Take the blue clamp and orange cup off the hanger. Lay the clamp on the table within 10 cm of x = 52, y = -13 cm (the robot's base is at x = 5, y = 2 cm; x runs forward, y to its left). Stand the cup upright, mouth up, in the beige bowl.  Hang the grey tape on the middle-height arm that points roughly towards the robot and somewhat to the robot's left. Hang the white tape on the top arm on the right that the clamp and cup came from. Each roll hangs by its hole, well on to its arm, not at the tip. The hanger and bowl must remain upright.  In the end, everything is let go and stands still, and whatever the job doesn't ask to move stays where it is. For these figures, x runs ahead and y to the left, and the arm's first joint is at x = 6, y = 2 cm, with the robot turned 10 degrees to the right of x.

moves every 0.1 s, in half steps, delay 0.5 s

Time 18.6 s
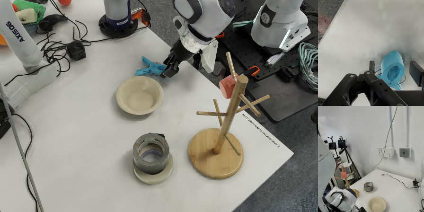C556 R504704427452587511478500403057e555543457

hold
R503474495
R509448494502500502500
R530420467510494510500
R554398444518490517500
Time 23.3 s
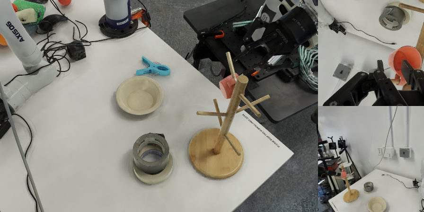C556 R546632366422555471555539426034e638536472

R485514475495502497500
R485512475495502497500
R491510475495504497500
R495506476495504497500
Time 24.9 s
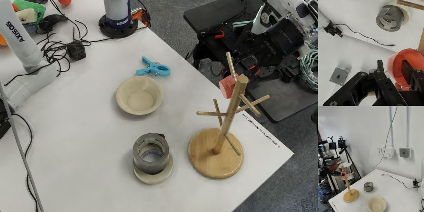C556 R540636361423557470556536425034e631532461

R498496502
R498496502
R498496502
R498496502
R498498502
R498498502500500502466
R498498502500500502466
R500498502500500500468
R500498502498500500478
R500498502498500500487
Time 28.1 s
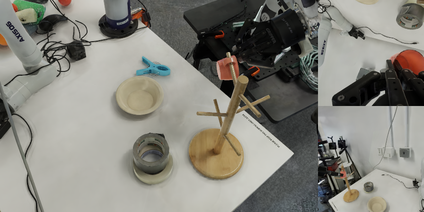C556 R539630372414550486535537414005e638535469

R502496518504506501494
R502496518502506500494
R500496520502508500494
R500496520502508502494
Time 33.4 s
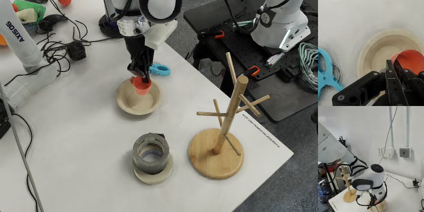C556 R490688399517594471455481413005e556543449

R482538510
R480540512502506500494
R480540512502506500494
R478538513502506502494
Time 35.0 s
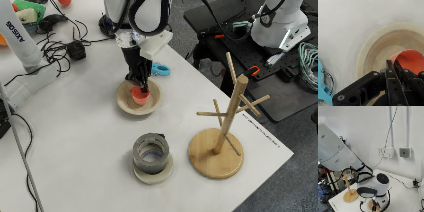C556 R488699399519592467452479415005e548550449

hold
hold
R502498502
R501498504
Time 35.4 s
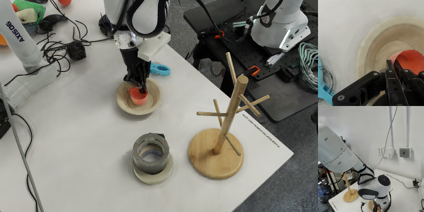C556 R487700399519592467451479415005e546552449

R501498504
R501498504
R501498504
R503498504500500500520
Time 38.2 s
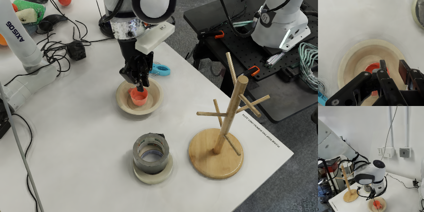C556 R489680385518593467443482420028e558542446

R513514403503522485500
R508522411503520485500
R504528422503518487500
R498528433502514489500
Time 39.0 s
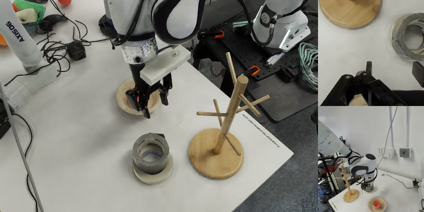C556 R499677363521592468427493432065e560543438

R492520463501506496500
R492520463501506496500
R493520465501506496500
R491518467501506496500
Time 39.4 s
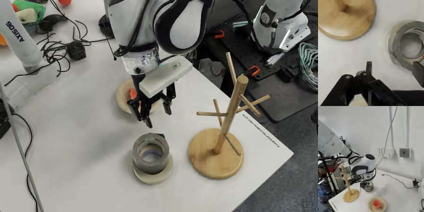C556 R500679357523592468423497437065e558545436

R488518472
R487518478
R488516482
R489516484
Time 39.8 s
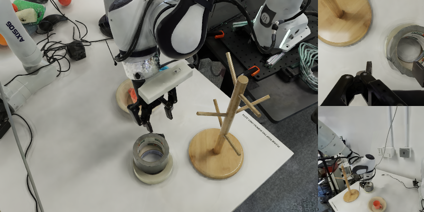C556 R501680354524592468421499439065e557546435

R489516484
R488516482
R490514484
R494510489
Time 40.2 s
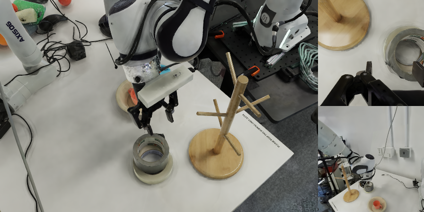C556 R502680352524592468419500441065e557547434

R497506495
hold
hold
R502494502
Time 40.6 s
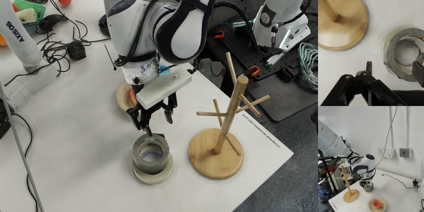C556 R501681351524592468419500441065e556548433

R503494504
R505496503
R505496503
R505496503
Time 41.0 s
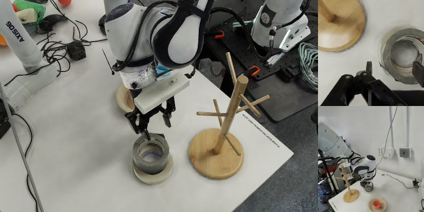C556 R500683350524591467419500441065e555550432

R505496503
R503496504
R503496504
R503496504
R505514497
R510536490
R515552485
R516566480
R512568479
R506564478
R500554480
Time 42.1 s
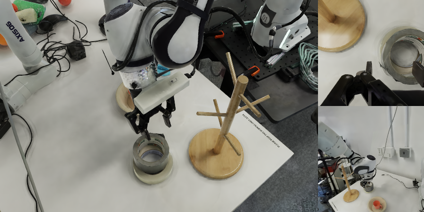C556 R500683350525591468419501441065e554550431

R496542480
R492530483
R489522484497502505500
R487518484497502505460
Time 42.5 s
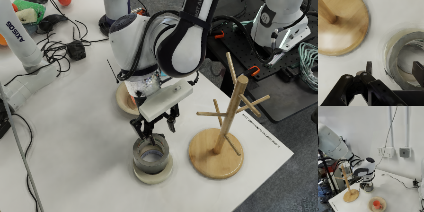C556 R504690348526591469420502440065e553553429

R489516484497502505460
R489516486496502503460
R489516486496502503460
R491516488496502503460
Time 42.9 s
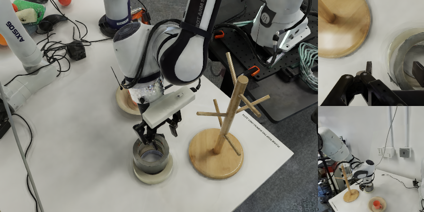C556 R505693348526591469420503440065e551554428

R494512489496500501465
R498506492498500500475
R500504498498500500480
R500504500498500500481
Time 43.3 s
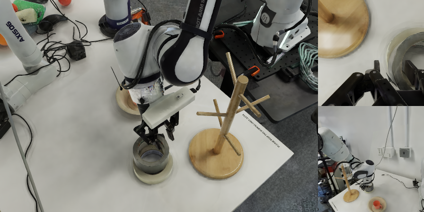C556 R504694347525592469420502441034e551555428

R500504500498500500481
hold
hold
hold
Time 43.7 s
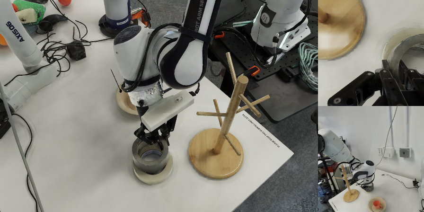C556 R503695346524592468419500441019e550556427

hold
R500480500
R500456502
R500434502
R500414502
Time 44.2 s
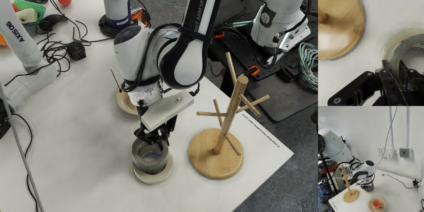C556 R503695346524591467419500441019e550556427

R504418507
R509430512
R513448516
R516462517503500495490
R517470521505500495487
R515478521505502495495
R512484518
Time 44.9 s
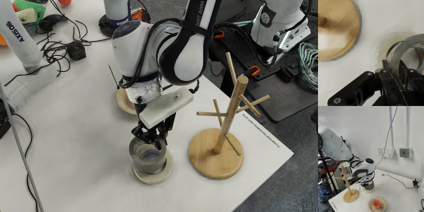C556 R501690344522591466419498441019e552554428

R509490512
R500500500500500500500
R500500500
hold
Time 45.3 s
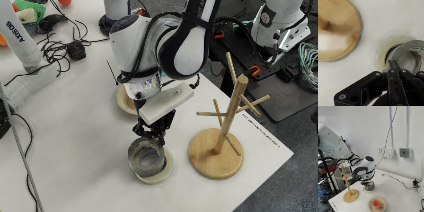C556 R502685344524591466420499440000e554552429

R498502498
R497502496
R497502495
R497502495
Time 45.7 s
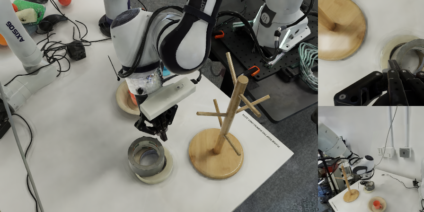C556 R503684346524591467419500441000e555550430

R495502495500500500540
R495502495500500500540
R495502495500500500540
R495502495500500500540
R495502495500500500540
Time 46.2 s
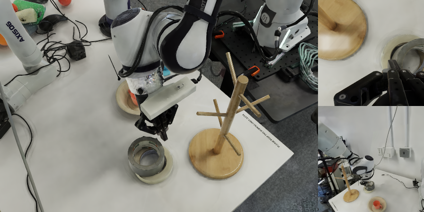C556 R504684346524591467419500441000e555550430

R495502495500500500536
R495502495500500500528
R497502495500500500519
R497504496500500500510
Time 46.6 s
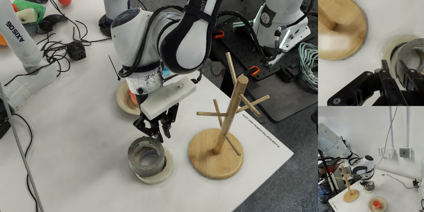C556 R504684346524591467419500441029e555550430

R499504496
R500506498
R500506498
R500504498
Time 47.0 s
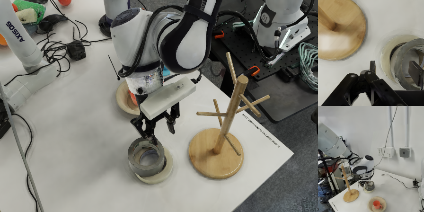C556 R503683346524591467419500441060e555550430

R500504498
hold
hold
hold
R488514492
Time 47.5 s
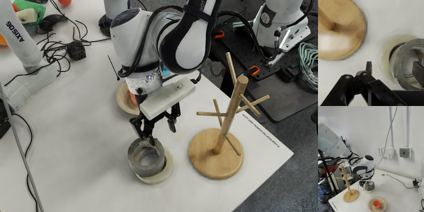C556 R503684346524591467419500441066e555550430

R476528483
R473544479
R475554479
R483556485
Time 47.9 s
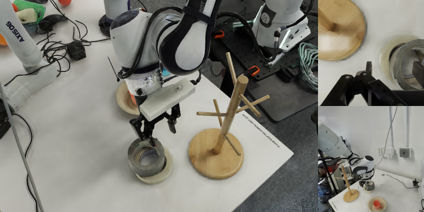C556 R503684346525591467419500441066e554551430

R487552488
R488540492
R489530494
R489518494499498506500
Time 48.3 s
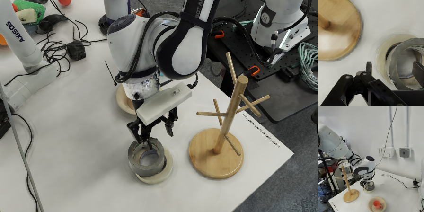C556 R501687344525591467419501441066e552553428

R491508496497498507500
R491502496497498507460
R491502498497498507460
R493502497497498507460
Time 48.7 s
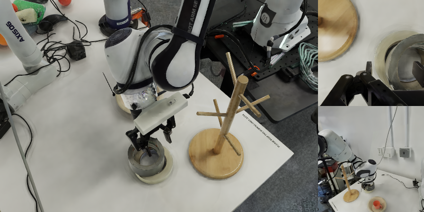C556 R500695343526591468419503441066e549558426

R493502497499498506460
R496502499499498504460
R500502500498498502465
R500502502498498502474
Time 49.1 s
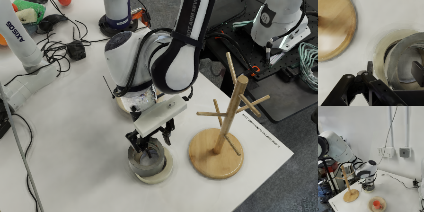C556 R500696343526591468419502441053e548560425

R501502504498500500482
R501502504500500500482
R501502504500500500482
hold
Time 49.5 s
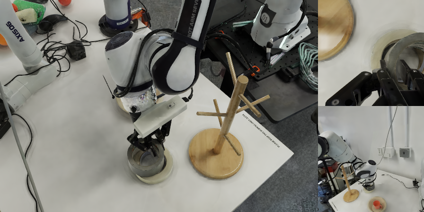C556 R499696342524591467419500441017e548560425

hold
hold
hold
R501476504
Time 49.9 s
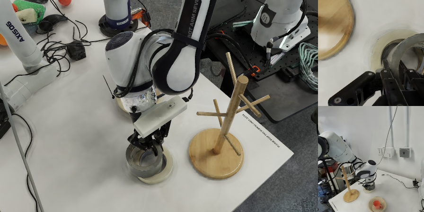C556 R499696342524591467420500441017e548559425

R501452504
R501432504
R503410504
R507420505
R514436507
R518456509503502495490
R518468509503502493490
R518474507503502493490
R513474505503502493490
R509478502
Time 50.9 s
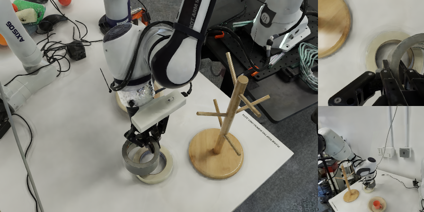C556 R497689341522592466420497440017e550557427

R504486501
R502496500
hold
R500506498
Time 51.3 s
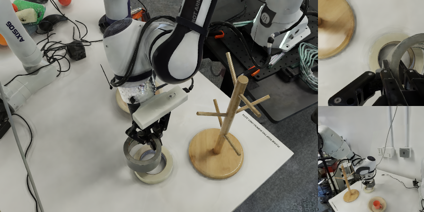C556 R498687342523591467420499440017e552555427

R498504498
R497504496
R497504496
R497504496
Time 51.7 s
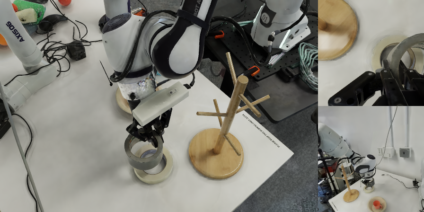C556 R499684343525591467420500441017e553553428

R497504496
R497504496
R497504496
R512488518496498499490
R528474537493498497490
R545460558491496496490
R554446575489494496490
R562436581487492497490
R555442568489492498490
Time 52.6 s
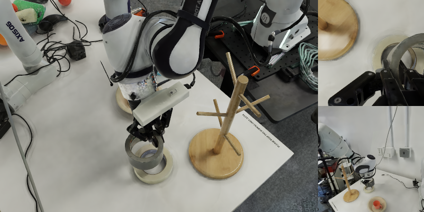C556 R500684343525591467420501441017e553552429

R557442570489492498490
R561442569489492498490
R564440575489492496490
R554448564491492498490
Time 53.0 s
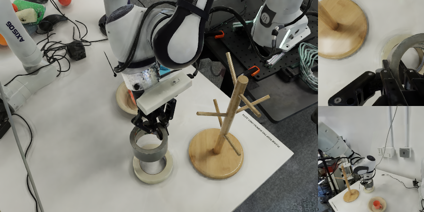C556 R504680350528589464420501440017e556548434

R554446564490492500490
R558444564490492500490
R563440569487492499490
R553446558490494500490
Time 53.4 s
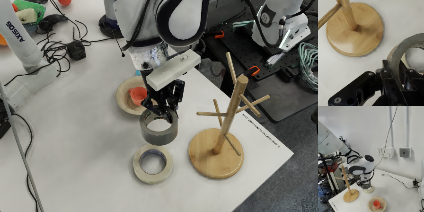C556 R511674359532586461421501438017e563541440

R569434565488492502490
R587422574486490503490
R611410575485488505490
R624400575486488509490
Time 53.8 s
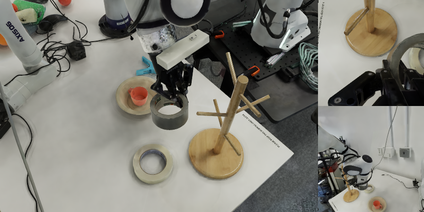C556 R518668368535584459423501436017e572535444

R620406555487488515490
R612416538490490519490
R603426522490490520490
R578444512491492518490
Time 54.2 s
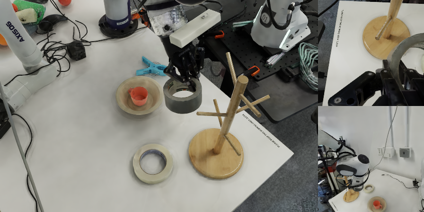C556 R527661375539581456426500433017e583531447

R576450501492492520490
R578452490492492522490
R586450480492490522490
R572456483494492520490
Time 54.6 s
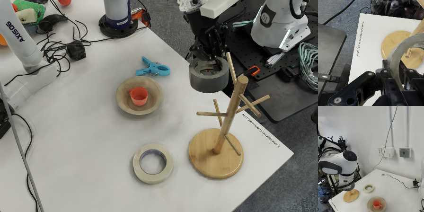C556 R543650382540580455430495429017e607528451

R573458477494494522490
R576460470493496526490
R582460463492496528490
R567466470493498526490
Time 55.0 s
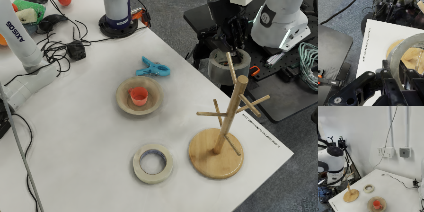C556 R556643382535583456435488425017e628531456

R557478460491498535490
R548490447489500543490
R539496449490500539490
R531508443489500543490
